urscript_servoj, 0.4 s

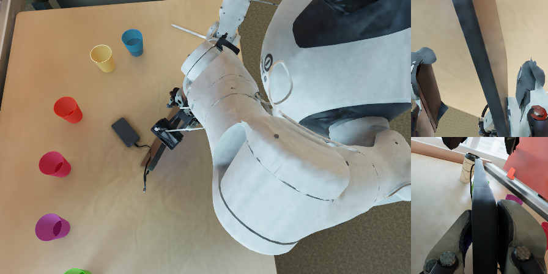R joints -64 -16 13 -114 -67 13 -52, 276 -109 244, 43 87 26, 78 -50 38, 17. L joints -52 -78 32 -121 -163 24 41, 324 -1 284, 31 -11 -94, 66 -69 30, 60. Camera 291 335 993, -3 -35 -94, -100 10 0
servoj([-1.1084, -0.2711, 0.2285, -1.9882, -1.1758, 0.2241, -0.9125]) # right
rq_move(219) # right
servoj([-0.9058, -1.3560, 0.5642, -2.1111, -2.8412, 0.4217, 0.7162]) # left
rq_move(128) # left

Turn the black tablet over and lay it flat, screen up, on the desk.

servoj([-1.1090, -0.2711, 0.2285, -1.9871, -1.1740, 0.2234, -0.9153]) # right
rq_move(255) # right
servoj([-0.8414, -1.4090, 0.4768, -2.1070, -2.9581, 0.2716, 0.8805]) # left
rq_move(126) # left
